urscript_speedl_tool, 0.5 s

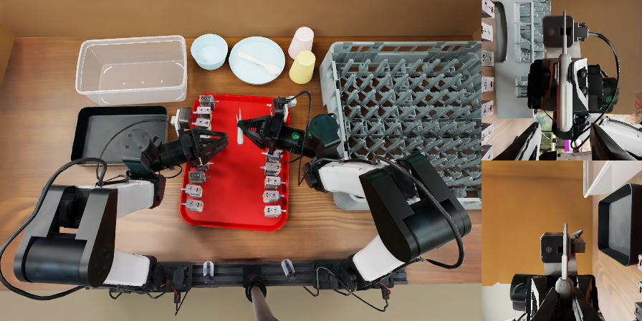R 5 599 281, -95 2 31, 1 100 -3, 10. L -43 597 245, 95 1 30, 0 -100 2, 34. Camera 787, 0 95 31, 100 0 0

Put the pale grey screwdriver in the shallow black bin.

speedl(in_tool([-0.002, 0.003, 0.000, -0.01, -0.01, 0.01]), a=5) # right
rq_move(255) # right
speedl(in_tool([-0.001, 0.000, 0.018, 0.00, 0.00, 0.00]), a=5) # left
rq_move(160) # left
